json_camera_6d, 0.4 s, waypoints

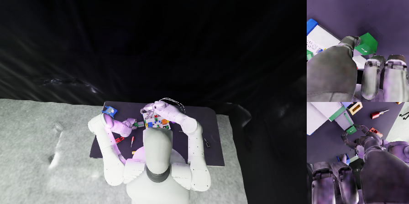R -79 125 1297, -36 72 60, 51 69 -52, 49, tips -44 -65 202, -40 -123 200, -18 -75 99, 1 -78 91, 19 -87 80. L -169 222 1375, 23 48 85, -22 -82 52, 32, tips -44 76 197, -44 118 199, -17 75 101, 3 76 93, 21 82 84. Camera 1324, 2 -53 -85
{"right": {"position": [-0.079, 0.125, 1.297], "rotation": [0.782, -0.116, 0.612, 0.508, 0.687, -0.519], "gripper": 0.049, "thumb": [-0.044, -0.065, 0.202], "index": [-0.040, -0.123, 0.200], "middle": [-0.018, -0.075, 0.099], "ring": [0.001, -0.078, 0.091], "little": [0.019, -0.087, 0.080]}, "left": {"position": [-0.169, 0.222, 1.375], "rotation": [-0.948, 0.307, 0.080, -0.222, -0.822, 0.524], "gripper": 0.032, "thumb": [-0.044, 0.076, 0.197], "index": [-0.044, 0.118, 0.199], "middle": [-0.017, 0.075, 0.101], "ring": [0.003, 0.076, 0.093], "little": [0.021, 0.082, 0.084]}}

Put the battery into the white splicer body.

{"right": {"position": [-0.079, 0.124, 1.298], "rotation": [0.783, -0.117, 0.611, 0.507, 0.688, -0.519], "gripper": 0.051, "thumb": [-0.044, -0.066, 0.202], "index": [-0.040, -0.122, 0.200], "middle": [-0.018, -0.075, 0.099], "ring": [0.001, -0.078, 0.091], "little": [0.019, -0.087, 0.080]}, "left": {"position": [-0.166, 0.224, 1.379], "rotation": [-0.948, 0.304, 0.091, -0.214, -0.824, 0.525], "gripper": 0.024, "thumb": [-0.044, 0.076, 0.197], "index": [-0.044, 0.118, 0.199], "middle": [-0.017, 0.075, 0.101], "ring": [0.003, 0.076, 0.093], "little": [0.021, 0.082, 0.084]}}
